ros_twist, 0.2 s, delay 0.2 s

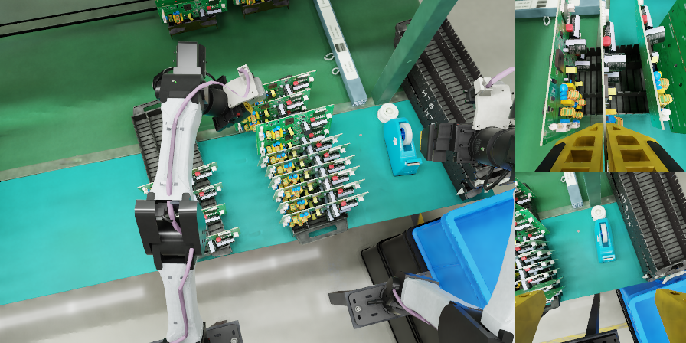R 252 -335 308, 46 -10 -88, -23 -97 0, 94. L 481 -1 145, 8 -68 -73, -100 -6 -5, 2. Camera 80 71 939, 30 -7 -95, -23 -97 0

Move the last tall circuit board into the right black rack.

right_twist: {linear: {x: 0.000, y: 0.000, z: 0.000}, angular: {x: 0.00, y: 0.00, z: 0.00}}
right_gripper: {position: 0.094}
left_twist: {linear: {x: 0.004, y: 0.000, z: -0.022}, angular: {x: 0.01, y: 0.05, z: 0.02}}
left_gripper: {position: 0.000}
